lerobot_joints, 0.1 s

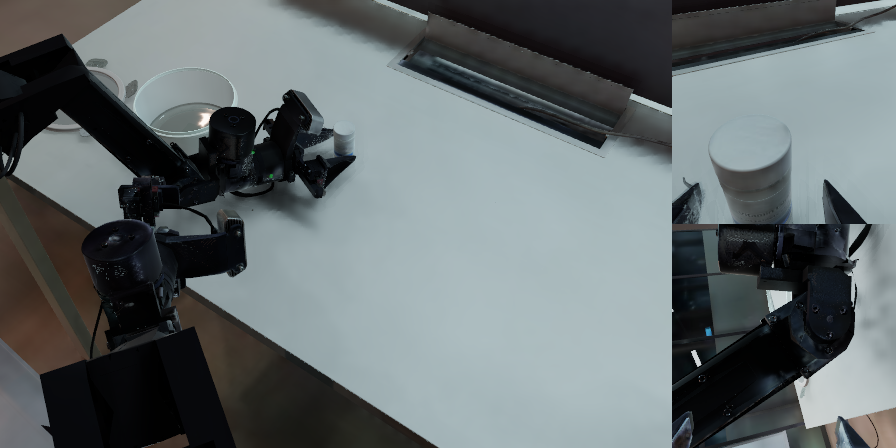R joints 59 97 44 39 16 99, 280 91 150, 69 68 -26, -25 -10 -96, 67. L joints -22 143 79 54 1 1, 585 68 31, 91 -37 -19, -38 -93 0, 58. Camera 4 -390 748, 50 39 -77, 62 -78 0
{"right_j1.pos": 58.9, "right_j2.pos": 97.0, "right_j3.pos": 44.1, "right_j4.pos": 39.4, "right_j5.pos": 15.5, "right_j6.pos": 98.8, "right_grip.pos": 76, "left_j1.pos": -21.8, "left_j2.pos": 142.6, "left_j3.pos": 78.6, "left_j4.pos": 54.4, "left_j5.pos": 0.6, "left_j6.pos": 1.4, "left_grip.pos": 66}

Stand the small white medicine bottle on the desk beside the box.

{"right_j1.pos": 58.9, "right_j2.pos": 97.0, "right_j3.pos": 44.1, "right_j4.pos": 39.4, "right_j5.pos": 15.5, "right_j6.pos": 98.8, "right_grip.pos": 76, "left_j1.pos": -21.9, "left_j2.pos": 129.8, "left_j3.pos": 77.2, "left_j4.pos": 37.1, "left_j5.pos": 0.3, "left_j6.pos": 1.4, "left_grip.pos": 72}
